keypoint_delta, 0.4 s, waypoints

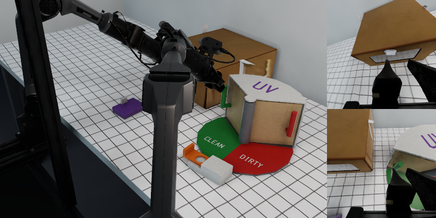R 159 480 901, 59 73 35, 53 -3 -85, 29. L 27 478 1069, 53 61 59, 54 30 -79, 46. Camera 626, 0 53 85, 100 0 0

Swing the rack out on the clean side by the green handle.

R500500500497500504502500496 L502509511501502499495498505
